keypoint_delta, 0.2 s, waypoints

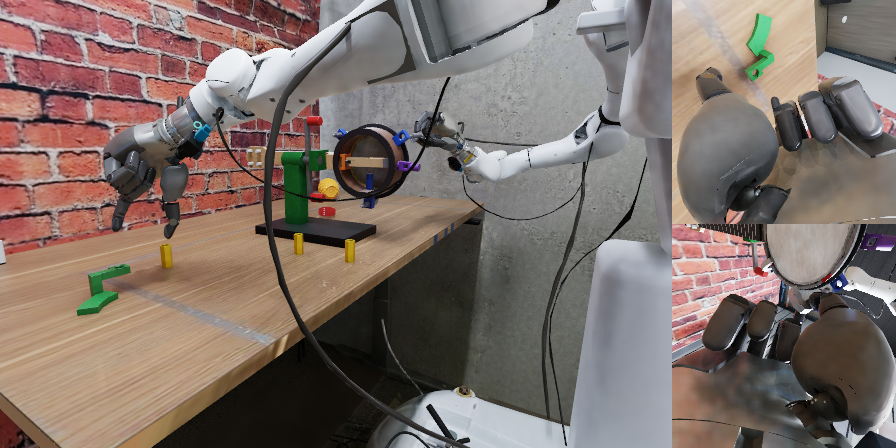R 211 -12 974, -80 31 -51, 49 82 -28, 10, tips -59 -153 225, -58 -171 225, -30 -140 134, -6 -137 139, 10 -146 127. L -315 137 591, -14 91 -40, -99 -10 12, 75, tips -71 128 219, -71 219 219, -28 153 120, -7 157 116, 12 161 110. Camera 242, 0 22 98, 100 0 0

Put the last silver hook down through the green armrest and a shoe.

R500500500505508497495491503t500500500i500500500m500500500 L492493489505505500515510531t500500500i500500500m500500500r500500500
